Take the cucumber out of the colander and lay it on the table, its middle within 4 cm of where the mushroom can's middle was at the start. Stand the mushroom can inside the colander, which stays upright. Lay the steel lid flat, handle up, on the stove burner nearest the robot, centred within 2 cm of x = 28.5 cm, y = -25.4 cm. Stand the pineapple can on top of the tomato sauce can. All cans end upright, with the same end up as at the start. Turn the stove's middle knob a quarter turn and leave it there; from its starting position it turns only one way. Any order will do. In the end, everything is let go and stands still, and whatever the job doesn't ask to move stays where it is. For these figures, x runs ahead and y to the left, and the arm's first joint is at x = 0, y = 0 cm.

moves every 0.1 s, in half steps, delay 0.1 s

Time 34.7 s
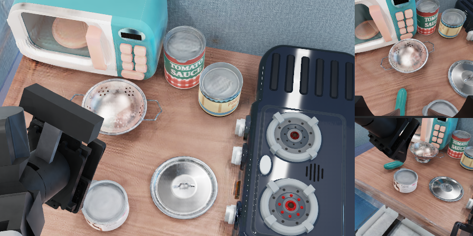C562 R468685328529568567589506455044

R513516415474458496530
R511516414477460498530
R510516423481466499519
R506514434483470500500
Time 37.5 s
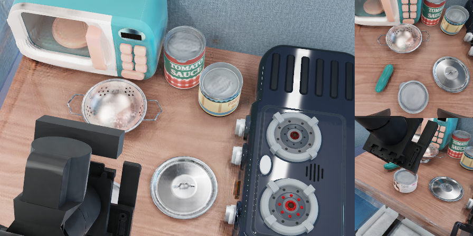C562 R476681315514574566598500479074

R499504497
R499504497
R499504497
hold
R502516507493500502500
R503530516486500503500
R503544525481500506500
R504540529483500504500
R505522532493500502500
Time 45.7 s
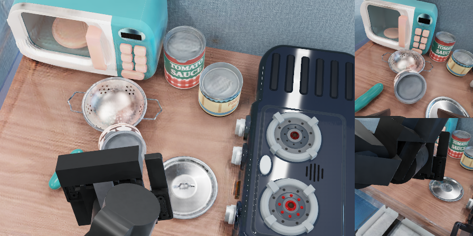C562 R485687328497541591599488509074

R504484512502496494500
R502490507
hold
R498504499
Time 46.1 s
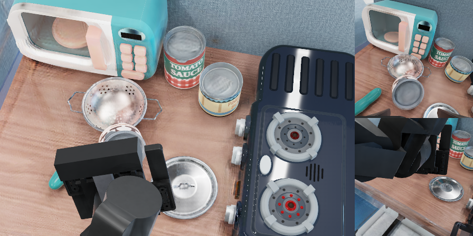C562 R485684329496540592598485510074

hold
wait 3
R498506512496496505500
R495508526490492509500
R492510540489488513500
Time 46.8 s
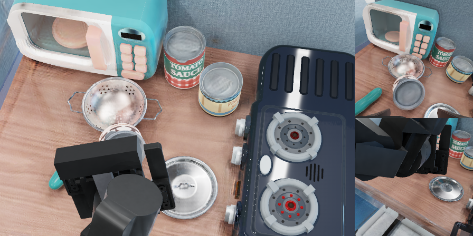C562 R485684330495541591598486512074

R491512541489486511500
R491508531493488508500
R492504527496490505500
R493504523498492506500
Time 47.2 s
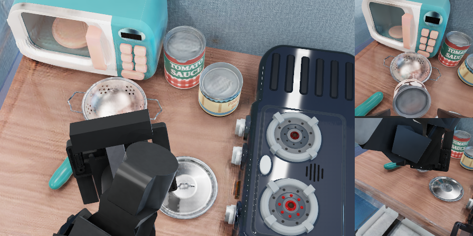C562 R484688336486548587598494519074

R492508521496492505500
R493508519496494505500
R494502515499494504500
R495502513
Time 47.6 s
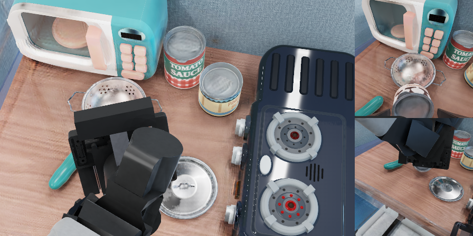C562 R483690339482550584597498522074

R496506511499496504500
R493510512499494504500
R496504511
R496498509
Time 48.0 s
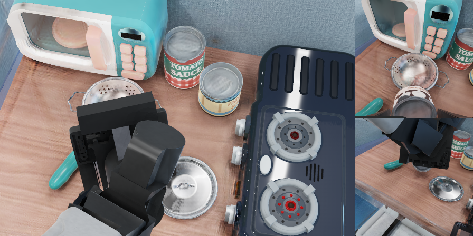C562 R482691340479552583597500524074

R500494506
R500494506
R500496504
R500498504
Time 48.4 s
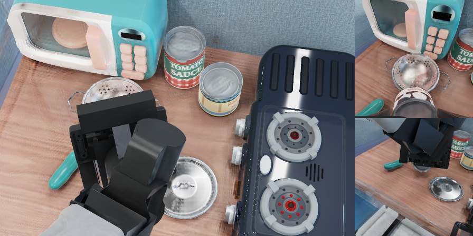C562 R482691341478552583597500525074

R500498504
hold
hold
hold
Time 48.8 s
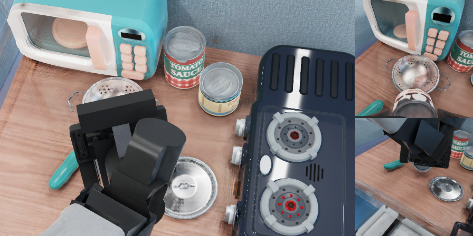C562 R482691341478551583597500526074

hold
hold
R501500498497500501460
R501500498497500501460
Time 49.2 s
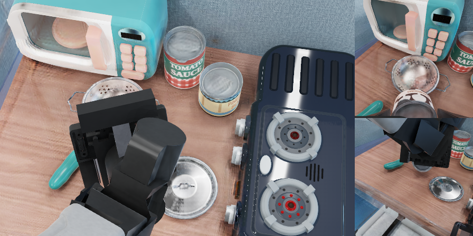C562 R482691342478551583597500526069

R501502498497502501460
R498506495497502501460
R498508493497502501460
R498508493
